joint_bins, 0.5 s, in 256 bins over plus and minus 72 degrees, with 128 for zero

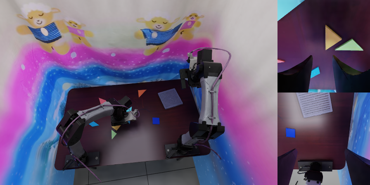R joints -12 86 111 -88 -5 -10, 274 -356 316, 45 0 -89, 0 -100 0, 87. L joints -50 103 69 -55 0 38, 206 101 55, 1 -1 -100, -100 -4 -1, 36. Camera -162 -41 1000, 53 -3 -85, -10 -100 -2

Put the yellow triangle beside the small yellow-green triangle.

128 128 128 128 128 128 255 127 133 124 135 128 127 54
